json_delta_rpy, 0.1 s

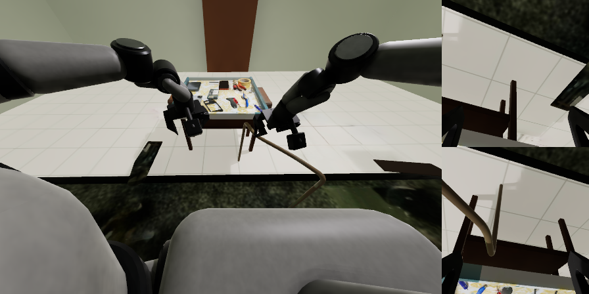R 414 -110 87, 32 11 -94, -31 95 1, 89. L 428 174 91, 16 6 -99, -40 92 -1, 89. Base. Camera 66 58 373, 69 0 -72, 0 -100 0

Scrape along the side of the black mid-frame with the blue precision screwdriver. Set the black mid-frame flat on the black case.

{"left": {"grip": 1.00}, "base": {"forward": 4.8, "left": -1.3, "turn_left": 0.0}}
